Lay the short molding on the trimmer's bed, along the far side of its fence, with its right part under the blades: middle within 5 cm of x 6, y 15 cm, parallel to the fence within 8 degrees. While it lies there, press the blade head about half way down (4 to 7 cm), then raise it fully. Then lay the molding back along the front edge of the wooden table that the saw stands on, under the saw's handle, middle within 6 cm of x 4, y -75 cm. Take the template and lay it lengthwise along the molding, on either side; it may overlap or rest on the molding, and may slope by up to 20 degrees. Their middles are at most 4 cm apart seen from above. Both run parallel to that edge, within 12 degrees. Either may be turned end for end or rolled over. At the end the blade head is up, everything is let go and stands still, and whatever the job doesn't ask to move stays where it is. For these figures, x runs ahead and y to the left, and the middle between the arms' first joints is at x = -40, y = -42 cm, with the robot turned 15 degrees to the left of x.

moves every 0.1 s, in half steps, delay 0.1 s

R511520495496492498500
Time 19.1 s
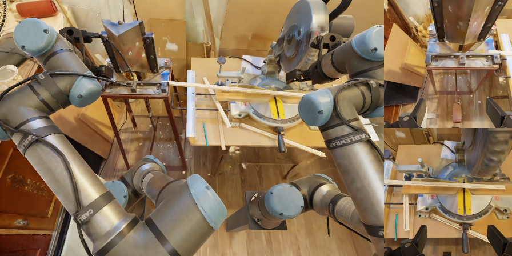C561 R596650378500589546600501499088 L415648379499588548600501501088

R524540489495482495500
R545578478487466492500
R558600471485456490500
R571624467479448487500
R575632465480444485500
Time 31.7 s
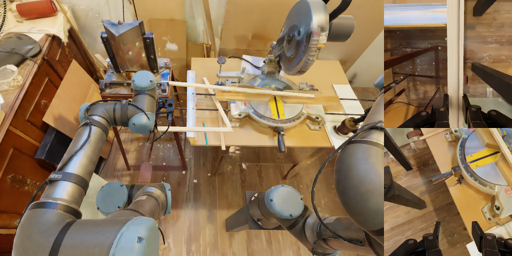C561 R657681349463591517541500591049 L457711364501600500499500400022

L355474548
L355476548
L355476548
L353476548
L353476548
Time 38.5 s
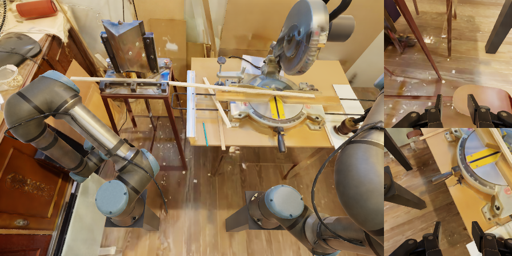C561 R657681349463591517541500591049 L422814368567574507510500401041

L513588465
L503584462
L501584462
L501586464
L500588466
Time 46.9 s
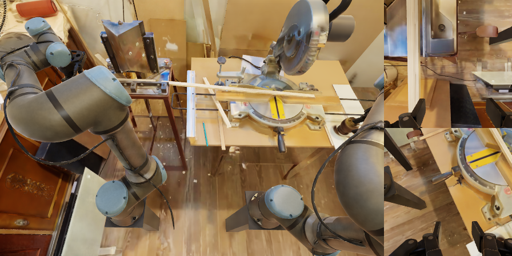C561 R657681349463591517541500591049 L368703420506600500499500400088

L510532594501502510500
L504556545
L501554522
L500534502
L502518500
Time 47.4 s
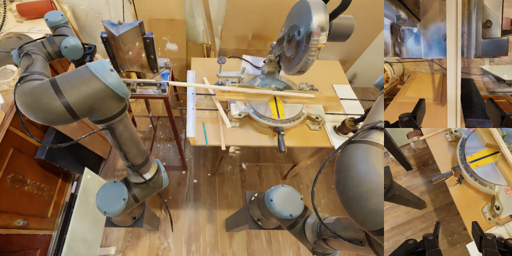C561 R657681349463591517541500591049 L370709435500600501497501400088

L502502500
hold
hold
L502506500498500502460
L502510502498500502460
L502512502500500500460
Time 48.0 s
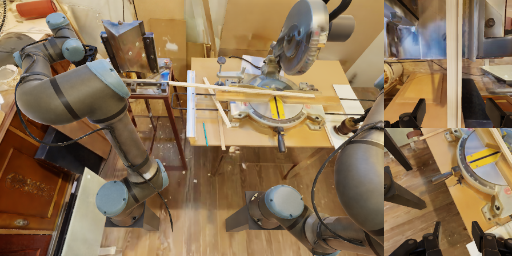C561 R657681349463591517541500591049 L370711435500600500497500400080

L500510502500500500460
L500506500500500498460
L498502500500500500460
L500500500500500500468
L500500500500500500478
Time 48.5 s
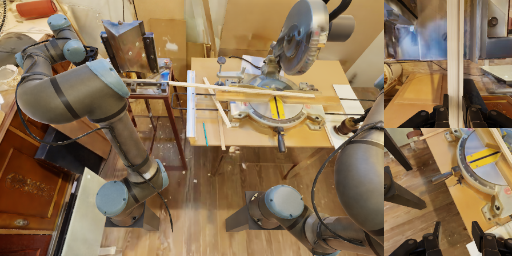C561 R657681349463591517541500591049 L370712435500600500497500400022

L500490500500500500479
L500480502500500500479
L499456504
L499438506502498500490
L501438478
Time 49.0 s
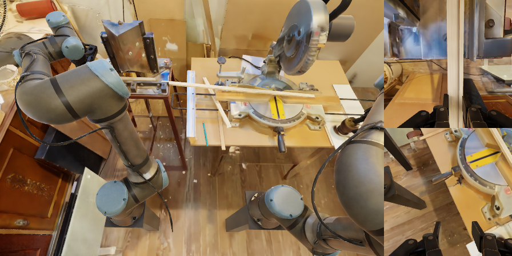C561 R657681349463591517541500591049 L370708435500600499497499400022

L500452450
L500470409
L502478393
L527488384
L552492392
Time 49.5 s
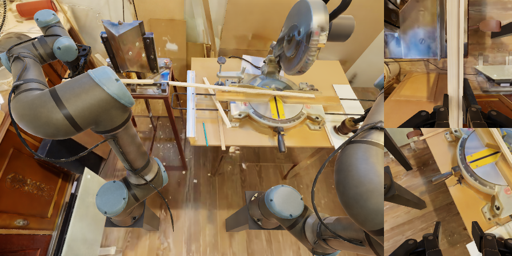C561 R657681349463591517541500591049 L370700420500600500498500400022

L595504405
L618510416
L637514425
L636514427
L636514427
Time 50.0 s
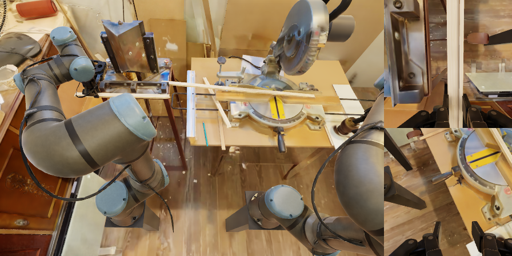C561 R657681349463591517541500591049 L396702397500600500498500400022

L636516427
L635516425
L635516425
L635516425
L637516425
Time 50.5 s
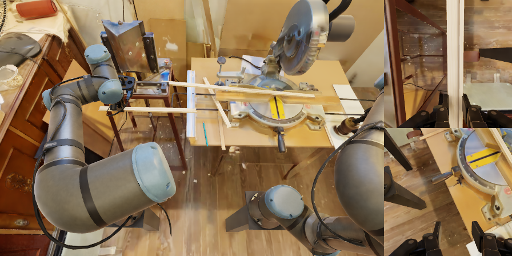C561 R657681349463591517541500591049 L424705382500600500498500400022

L637516425
L637516425
L637516425
L637518425
L638520427
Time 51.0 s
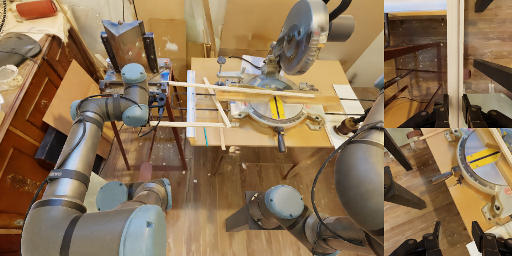C561 R657681349463591517541500591049 L455709366500600500498500400022

L638522429
L640522433
L639524435
L643528442
L644528448500502498490
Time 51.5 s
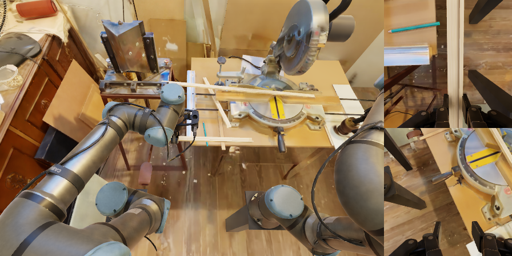C561 R657681349463591517541500591049 L489714349500600500498500400022

L647532454
L647534456
L650540463
L647542468
L648544477
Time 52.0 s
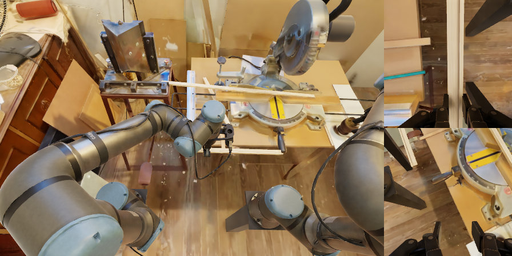C561 R657681349463591517541500591049 L523722339501600500497500400022

L648546481
L649550485
L649552487
L647552489
L646554491
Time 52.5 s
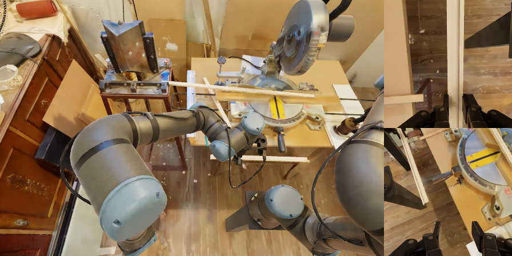C561 R657681349463591517541500591049 L552732336501600500497500400022

L625560498
L608566506
L571560511
L553552513
L523528507
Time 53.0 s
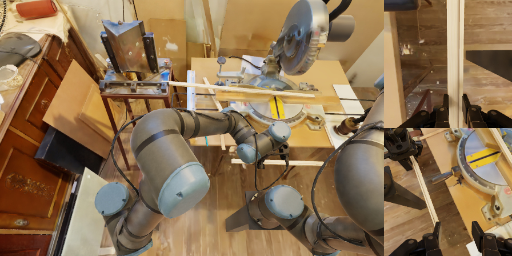C561 R657681349463591517541500591049 L577745337501600500497500400022

L512512504
hold
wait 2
L503500523
L504500545
L505502573
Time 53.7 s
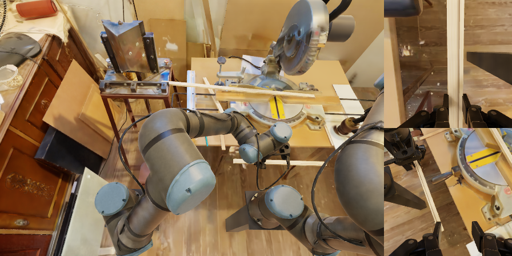C561 R657681349463591517541500591049 L579748339501600500497500400022

L501504583
L501502589
L501500585
L500500577
L501502573
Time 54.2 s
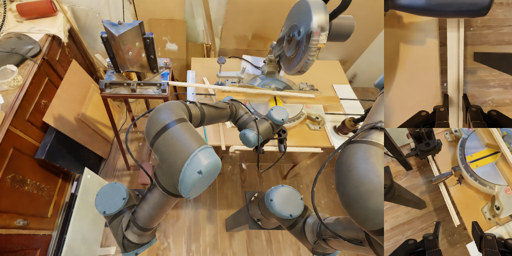C561 R657681349463591517541500591049 L580747359501600500497500400022

L499504570
L501504571
L499506556
L501508542
L499510522
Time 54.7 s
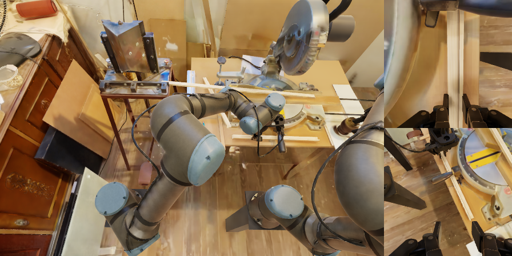C561 R657681349463591517541500591049 L580748373501600500497500400022

L500508514
L498506504
L499504504
hold
hold
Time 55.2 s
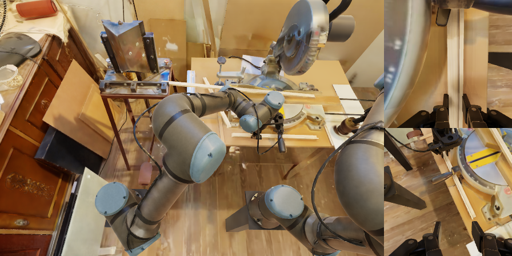C561 R657681349463591517541500591049 L580749374501600500497500400022

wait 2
L498502500500500502527
L500500500500500502527
L498478500500500502527
L500454498500500500518
L487420504498482502506
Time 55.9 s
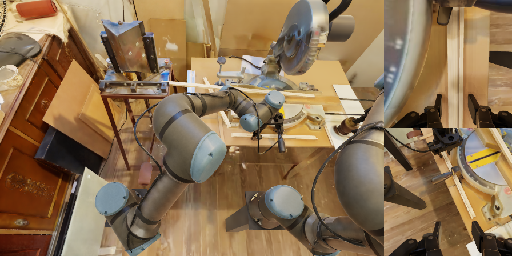C561 R657681349463591517541500591049 L580746374500600500497500400049

L478402511496462503500
L463406519493440505500
L459420521493432505500
L453432522491426507500
L453432522491426507500
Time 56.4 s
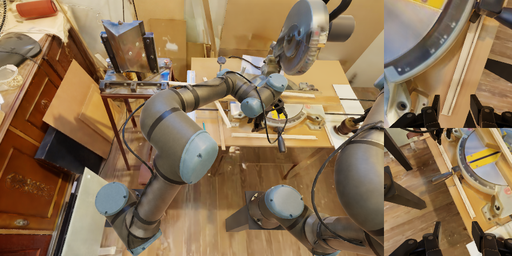C561 R657681349463591517541500591049 L573728378497600494538496408048

L451438522491426507500
L451442522493426507500
L449450524493424507500
L446456525493424507500
L442468527491426505500
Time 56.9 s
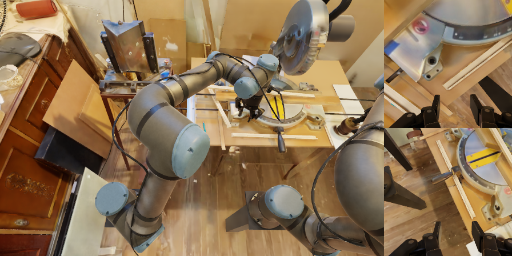C561 R657681349463591517541500591049 L562718383497599487580495440048

L440478527491426505500
L436496528491426507500
L434506528491424507500
L432520530491428507500
L432526530491428507500
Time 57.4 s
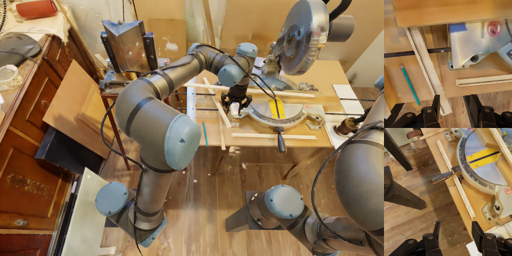C561 R657681349463591517541500591049 L549716389502598479600497495048

L451538522495450505500
L470544512498470504500
L492530503500492500500
L496512501
hold
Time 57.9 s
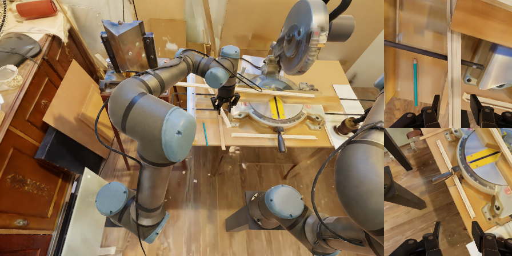C561 R657681349463591517541500591049 L541723393505597477597500524048

hold
hold
L501514496
L503528492500498500500
L505530493
L505524493
